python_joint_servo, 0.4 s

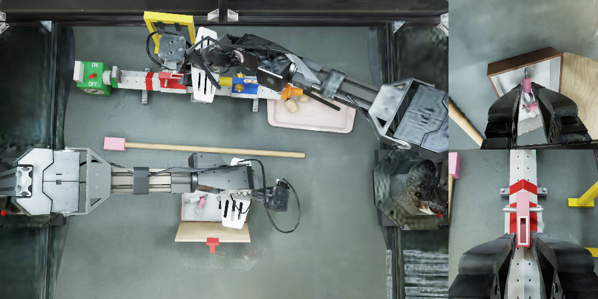R joints -30 31 -14 24 40 -38, 246 92 110, 3 60 -80, 100 -7 -1, 14. L joints 2 39 -16 -13 73 14, -33 -14 25, -22 8 -97, -96 15 23, 12. Camera -1 4 897, 10 -1 -99, 0 -100 1
right.servo_j([-0.527, 0.542, -0.247, 0.419, 0.703, -0.671])
right.gripper.move(0.014)
left.servo_j([0.035, 0.676, -0.282, -0.230, 1.269, 0.249])
left.gripper.move(0.012)

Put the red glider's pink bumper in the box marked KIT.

right.gripper.move(0.000)
left.servo_j([0.025, 0.666, -0.282, -0.233, 1.266, 0.264])
left.gripper.move(0.027)
